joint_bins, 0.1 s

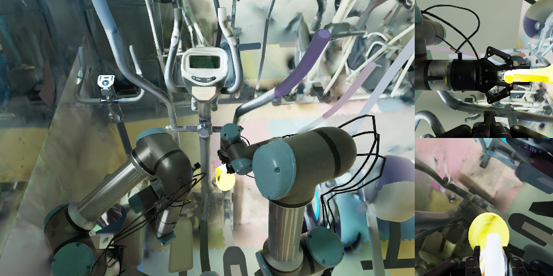R joints 105 -69 127 -148 -90 -102, 412 -137 968, 0 0 -100, -89 -45 0, 32. L joints 32 -21 130 -290 -91 -90, 391 1 1054, 52 -85 1, 1 -1 -100, 1. Camera -132 -24 2043, 56 -2 -83, -6 -100 -1

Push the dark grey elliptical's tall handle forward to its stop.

128 128 128 128 128 128 0 135 118 133 132 127 129 1
